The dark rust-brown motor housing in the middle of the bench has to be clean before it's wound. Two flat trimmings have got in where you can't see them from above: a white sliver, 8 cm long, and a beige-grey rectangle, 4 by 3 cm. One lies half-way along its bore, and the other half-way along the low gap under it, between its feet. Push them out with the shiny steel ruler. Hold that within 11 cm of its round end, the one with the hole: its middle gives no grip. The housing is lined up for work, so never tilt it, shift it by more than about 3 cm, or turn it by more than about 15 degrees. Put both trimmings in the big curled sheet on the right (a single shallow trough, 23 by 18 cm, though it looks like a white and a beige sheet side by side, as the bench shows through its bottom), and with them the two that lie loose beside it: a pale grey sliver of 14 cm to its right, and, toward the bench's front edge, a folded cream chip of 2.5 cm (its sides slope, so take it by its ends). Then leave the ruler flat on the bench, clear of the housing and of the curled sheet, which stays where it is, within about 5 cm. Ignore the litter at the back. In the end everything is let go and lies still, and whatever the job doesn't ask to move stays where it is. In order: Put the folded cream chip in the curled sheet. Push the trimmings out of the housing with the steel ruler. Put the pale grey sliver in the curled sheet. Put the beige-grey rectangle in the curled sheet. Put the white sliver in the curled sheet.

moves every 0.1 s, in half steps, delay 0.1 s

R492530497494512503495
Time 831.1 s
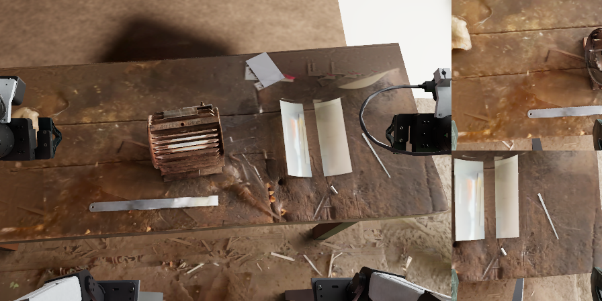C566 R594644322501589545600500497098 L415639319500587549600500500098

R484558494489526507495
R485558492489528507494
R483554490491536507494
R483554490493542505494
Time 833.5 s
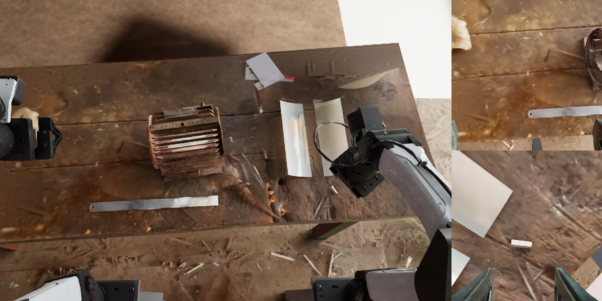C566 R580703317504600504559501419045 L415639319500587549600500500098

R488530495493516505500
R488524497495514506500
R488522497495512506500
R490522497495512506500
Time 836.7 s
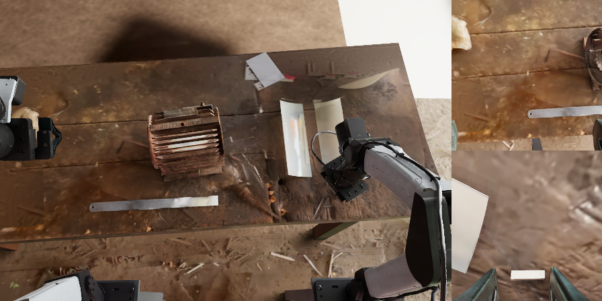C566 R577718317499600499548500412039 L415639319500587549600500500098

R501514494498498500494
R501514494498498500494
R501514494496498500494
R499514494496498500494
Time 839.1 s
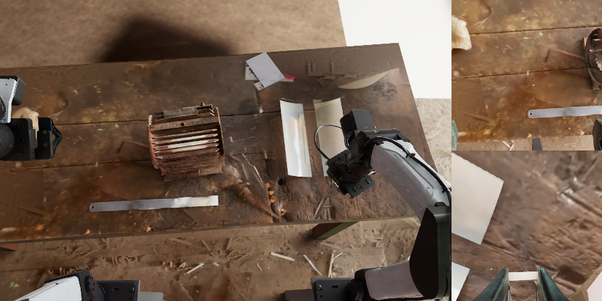C566 R577709317499600499548500412022 L415639319500587549600500500098

hold
R492504521501492514500
R482508540501484528500
R471516553500478540500
R467526551495474546500
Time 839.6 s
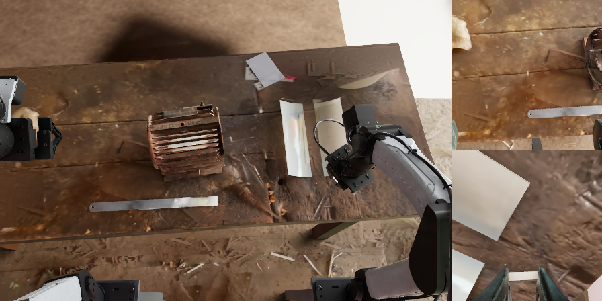C566 R575708321493600500552504415022 L415639319500587549600500500098

R472522535496480536500
R473518533498480536500
R475518534499482534500
R479520534499484534500
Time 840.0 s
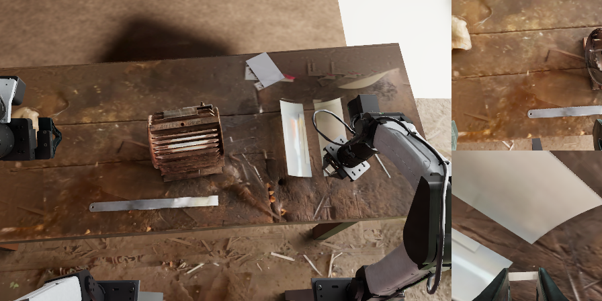C566 R571709328476597498559513421022 L415639319500587549600500500098

R482520518497488526500
R484518517498490524500
R486516517496492522500
R488520517496494522500
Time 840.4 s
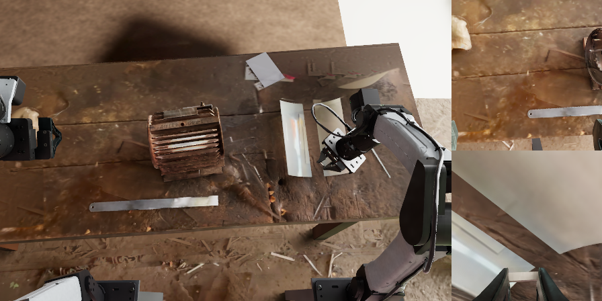C566 R569710332466594498563521425022 L415639319500587549600500500098

R491520511496494520500
R491520511496494520500
R491518511494494520500
R491518509494496520500
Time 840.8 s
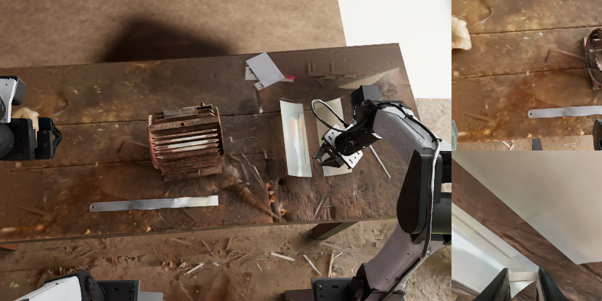C566 R567711335460591496564526428022 L415639319500587549600500500098

R493518505494498516500
R498516500495500512500
R500516498495500510500
R500516496495502508500
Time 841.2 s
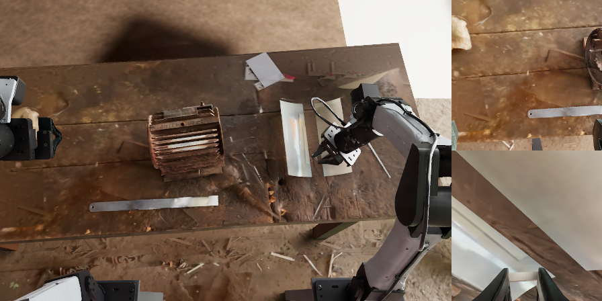C566 R566711336456590495565528430022 L415639319500587549600500500098

R500516498495502508500
R500516496493502507500
R502514496495502506500
R500508498
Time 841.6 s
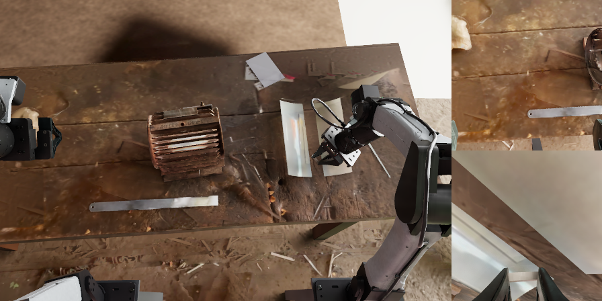C566 R566713336454589494564528429022 L415639319500587549600500500098

hold
hold
hold
hold
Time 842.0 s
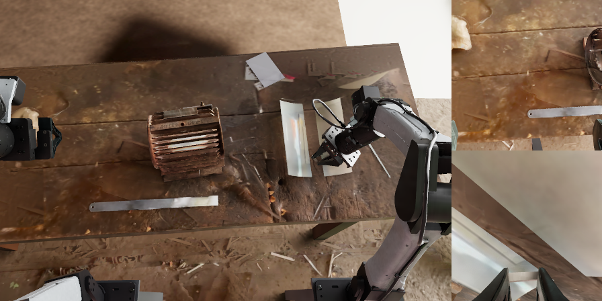C566 R566713336453588494563529428022 L415639319500587549600500500098

hold
hold
R500502496
R500502496
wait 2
R500502498498500500516
R500502498498500500516
R500502498498500500509
hold
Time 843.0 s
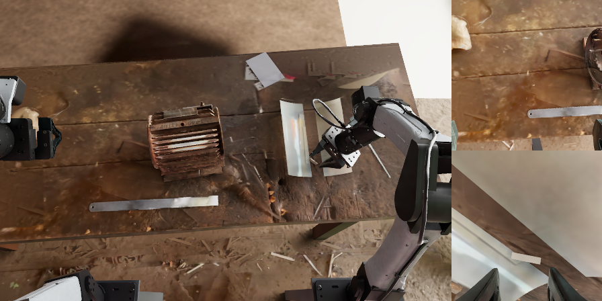C566 R566713336453588493563529428037 L415639319500587549600500500098

hold
hold
R508480501505486494500 L505524494496486496493
R518458502509472489500 L509546491491470491493
R535448516518460484496 L514562483487458487489
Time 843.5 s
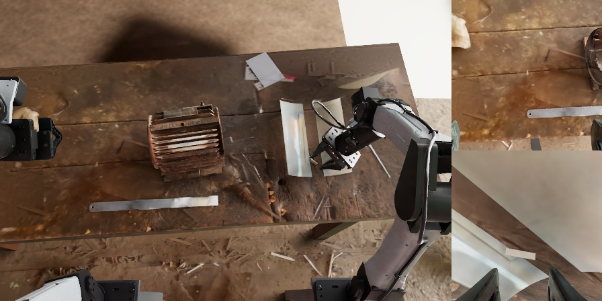C566 R566712334453588489565527429037 L416642319500588547600499502094

R551444529526452480500 L514560481489450485493
R566454527526450480495 L512558479489446485490
R574464525526448478500 L512558479489444485492
R576476522524446478500 L512560481489444485489
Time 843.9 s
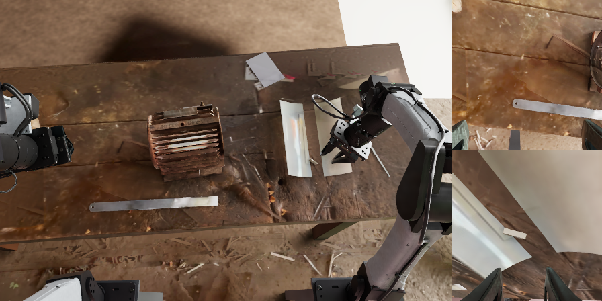C566 R573705335461591487580526446032 L419653316498592539597493524080

R578482520522444478500 L512562483491444485493
R579490518520444478495 L512560483491444485490
R581492518520444478495 L512560481491444485492
R581496516518444478500 L512560481489444485489
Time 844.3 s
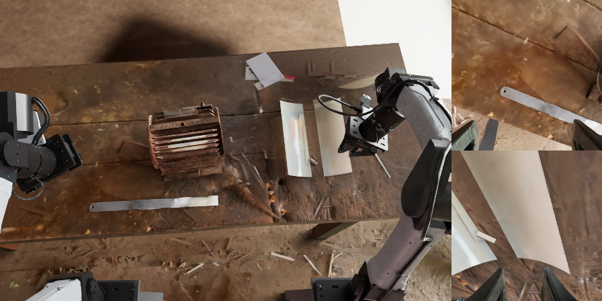C566 R584703337472595487593524470028 L421665313496595530586488549067

R581500516518444478500 L512560481489444487492
R581504516518446478500 L514560483489446487490
R579508518518446478500 L514564485489446487493
R577514518516446478500 L514566485487446485489
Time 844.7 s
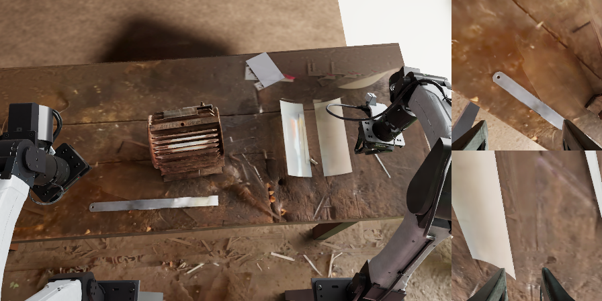C566 R595704337482598489598518496027 L423675310496597522570487570053

R573522513514444477500 L514570483485446484492
R565536509512444477500 L518572484485446484500
R556548500510446477500 L520572484486446482500
R537536492502460484500 L522570484486446482500
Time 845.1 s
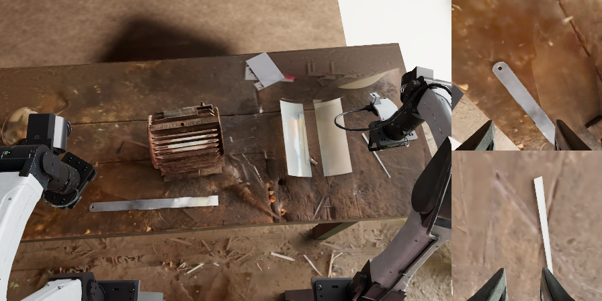C566 R606709341494600498597506523027 L424687308497599515548489587044

R521516488497476490500 L522570484486448481500
R513504493499486494500 L520566484486450481500
R509502495499494494500 L518558486486456482500
R506502497 L515548487487462485500
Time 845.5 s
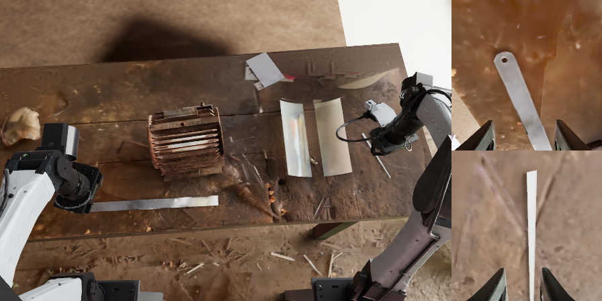C566 R609712340498600497594503535027 L427698306501600508524492597044

R506500497 L513530491491474489500
R504500498 L509526491493476491500
L507524495495478491500
L505526492493480493500
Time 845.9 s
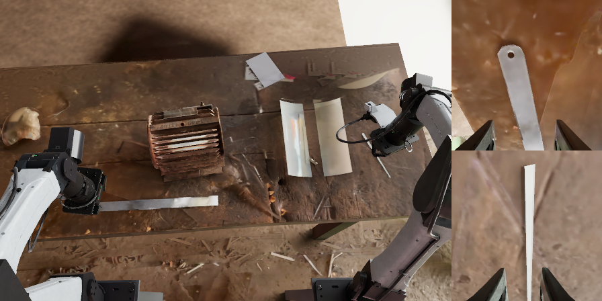C566 R610712340500600497593502536027 L429703305505600504511495599044

L505524490493482493500
L505522492495482493500
L505522492495482493500
L503522492493484493500
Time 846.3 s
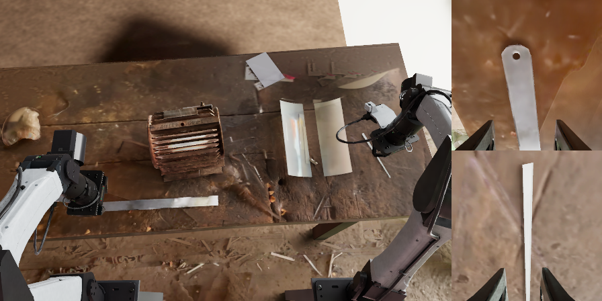C566 R610712339500600496593501536027 L429706305507600503504497600044

L503518492495486493500
L503512494496490496500
L503506494496494496500
L502506496498496496500
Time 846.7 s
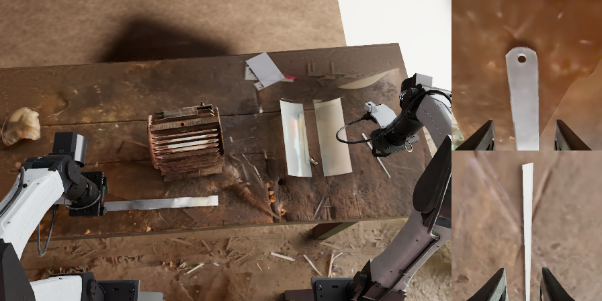C566 R610712339500600496593501536027 L430708304508600502499498600044

L502504496
L500504496
L500504496
L500504498
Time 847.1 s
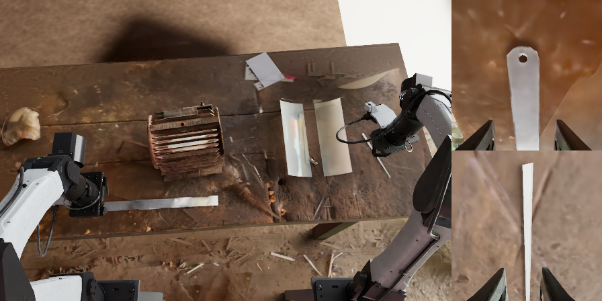C566 R610712339500600496593501536027 L430708304509600502498499600044

hold
hold
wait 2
R502516500504500498500 L500522500500498502500
R506534501506502497500 L500544502500496504500
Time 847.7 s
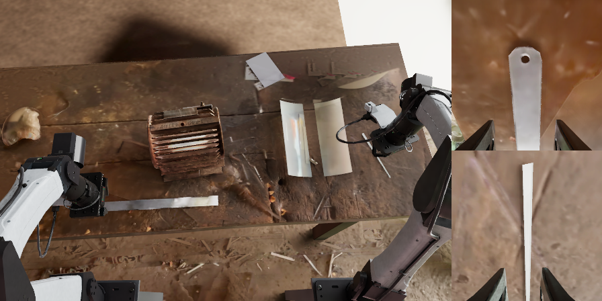C566 R610713340500600497593501536027 L430709304510599502497499600044

R503540494 L500548496
R501536494 L499538494
R502524496 L498522496
R501520494 L500514498
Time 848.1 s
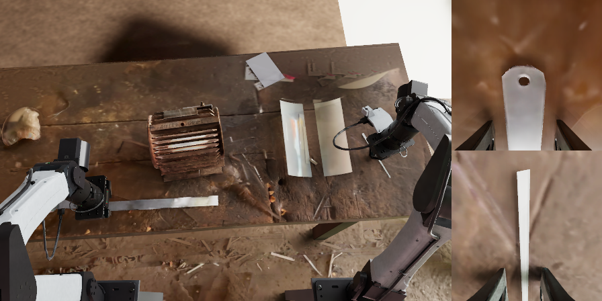C566 R610718340502600501593498536027 L430716304510599502494499600044

R501518494 L500516498
R501518494 L500514498
R501518494494502501495 L500514496500502502460
R501518494494502501495 L498514496500502502460
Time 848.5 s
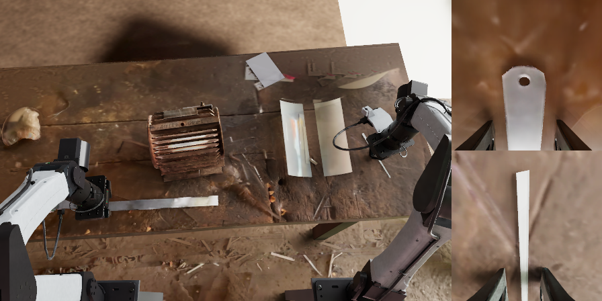C566 R610718340502600501593498536026 L430716304510599501494499600034

R501518494494502499494 L498510500500502504477
R501518494496502500494 L500508498500504504477
R501518494496502500494 L498508498500504504477
R501518492494502499494 L498508500
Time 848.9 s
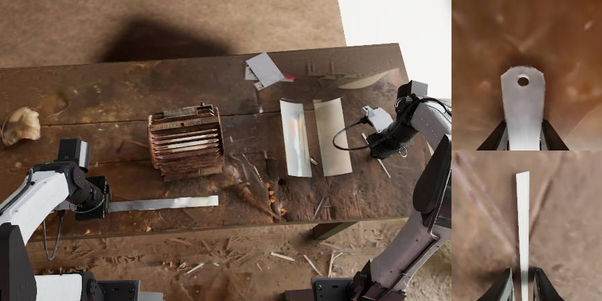C566 R610718341501600502593498536017 L430716304510599501494499600024

R503518492494500499495 L498508500
R503518492494500499495 L498508500
R503518492494500499495 L498508500
R503518492494500499500 L498508500
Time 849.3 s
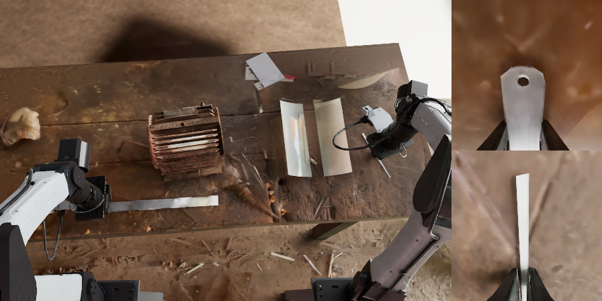C566 R610718341501600502594498535007 L430716304510599501494499600024

R503516492494500499500 L498508500
R503516492494500499500 L498508500
R503516492494500499500 L498508500
R503516492494500499500 L498508500
R503472492494500499500 L498462500
R503426492494500499500 L498414500
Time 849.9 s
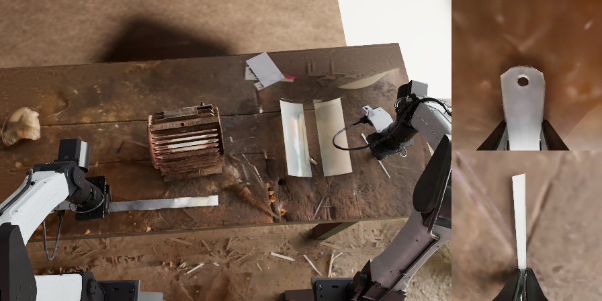C566 R610718340501600501594499535004 L430716303510599500494500600024

R504428500 L497418512506502505490
R509438529513500495500 L496438540520502504490
R508452525514500497500 L495470526512502503490
R504454522512500497500 L496480516508502505490
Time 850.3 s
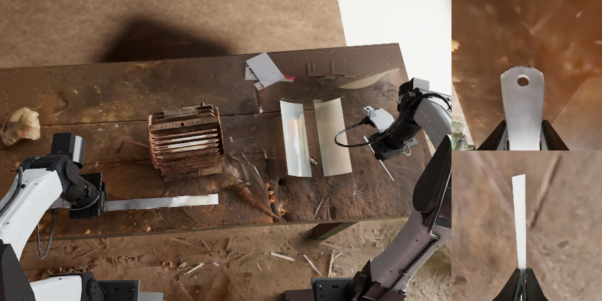C566 R610715337501600494594501535004 L430708302511599499494502600024

R504454522512500499500 L498480516508502505490
R504454522512500499500 L498480516508502505490
R504462520512500499500 L497482514508502503490
R501470512510500499500 L499486510506502503490
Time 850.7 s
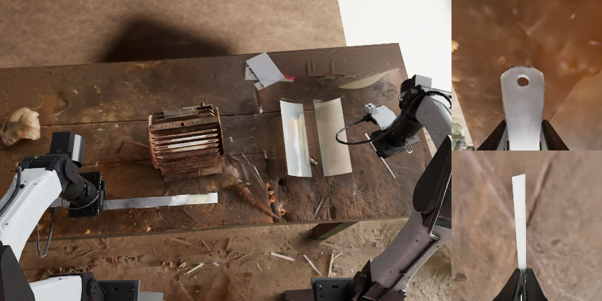C566 R611712339502600496594500535004 L430706303510600500493500600024

R501482506506500501500 L502494504
R500492502 L502498502
hold
hold
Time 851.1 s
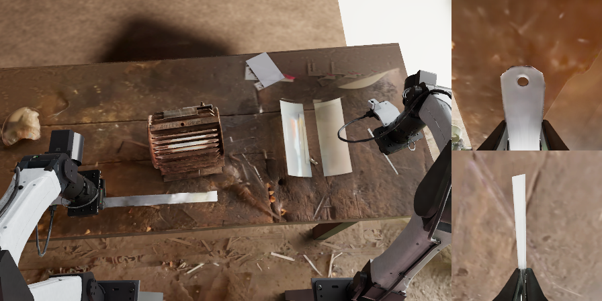C566 R611709340503600499594498535004 L430705304509600502494498600024

hold
R473492509 L473488505500504502490
R446482519 L445478511499506506490
R433476525 L426476515499508506490
R414484532 L418480516499512508490
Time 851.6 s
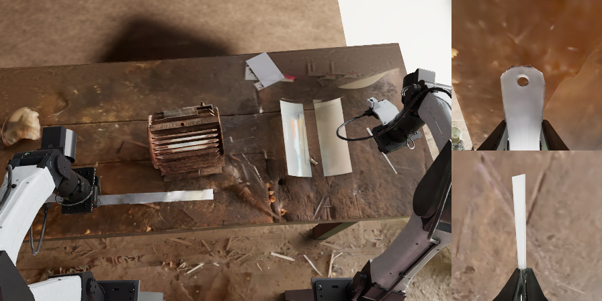C566 R608707341502600499594498535004 L425702306507600503494498600024

R410492531 L416484514497516508490
R415500528 L420486512497516508490
R415512526 L420484516497518508490
R415524524496506502500 L420484516495518508490
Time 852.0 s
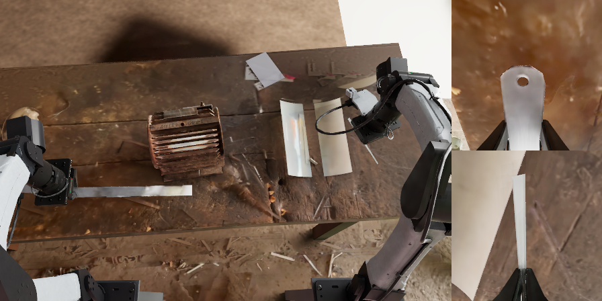C566 R595703346502600502593497537004 L413697309503600504498496600024

R417536522494506501500 L422484518497516508490
R426552517492506501500 L423484523497516508490
R437562512490506501500 L423484526497516508490
R445564511492506501500 L425486529497514506490
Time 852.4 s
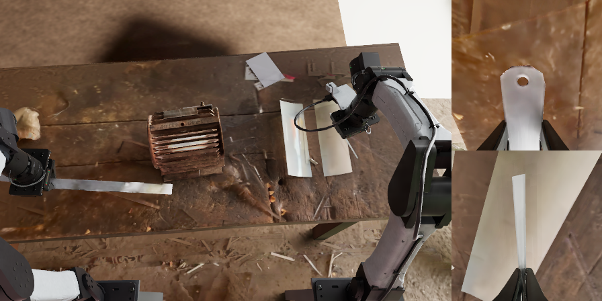C566 R583705350502600502593497536004 L400692314499600505504495600024

R455556512494504501500 L428488537500510504490
R461546506494502501500 L433488546502506504490
R472540503494502499500 L446494541
R478534504496502500516 L458500540502496500490
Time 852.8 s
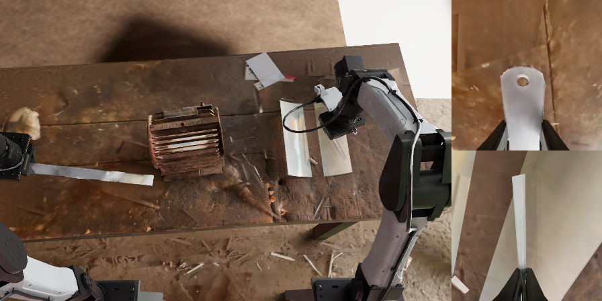C566 R578709351502600501594498535004 L390688322496600508508492599024

R484532502494500499516 L463504545502488498490
R486530501494500499508 L478510540505478494490
R486528499494500499500 L491518531507470493490
R486522497494500499500 L524526517507468491490
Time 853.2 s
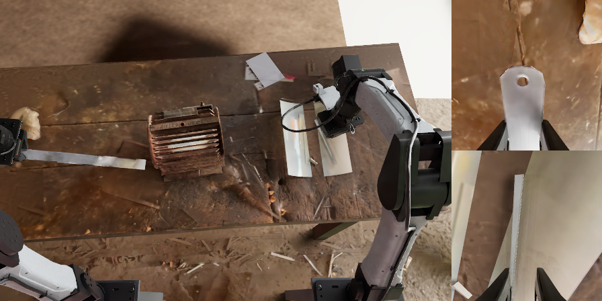C566 R577709352502600502594498534020 L385686329494599511504489599024

R486514497494498499500 L549532513507470489490
R470508497501488508500 L574542501501478488490
R454504499510478519500 L583538498501484488490
R440500492515470528507 L571530497503486492490
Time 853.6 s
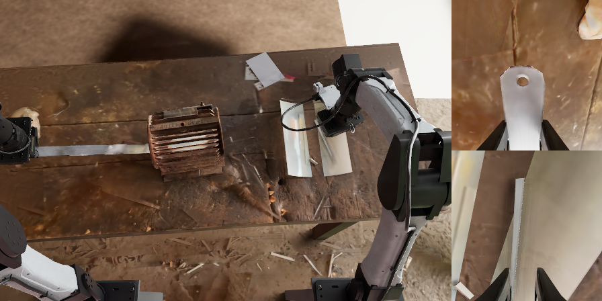C566 R576709353500600504594499535020 L392690332494599514492486599024

R431492483517464530507 L561528496501488494490
R429488483517462532507 L539524492499490494490
R427490483517460532500 L521518490499494494490
R428494481517458534506 L507514489498494496490
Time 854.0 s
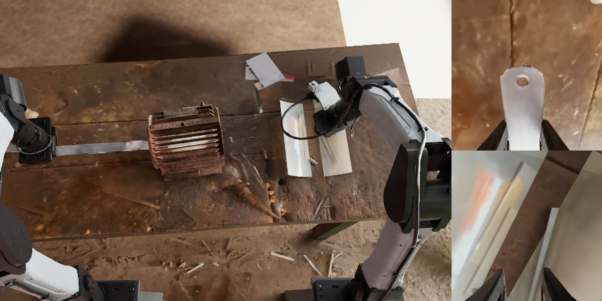C566 R569706355484597516588507548029 L401692333495599515489485598024

R426496479517458534500 L507512491
R426494479519458534505 L507512491
R426492477519458534500 L507512491
R426490477519458534505 L505510492
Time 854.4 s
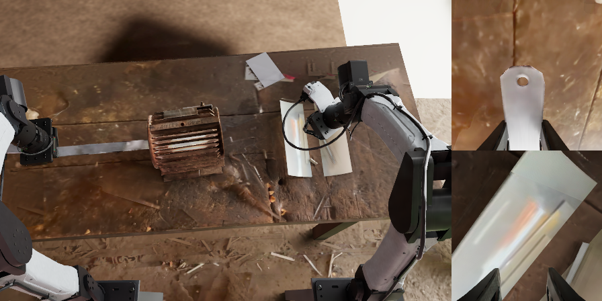C566 R561703355466591524576512564036 L401693333496599514487485598024

R426490477519458534500 L503506494
R426490477521460536506
R426490475521460536500
R424490472519458536500
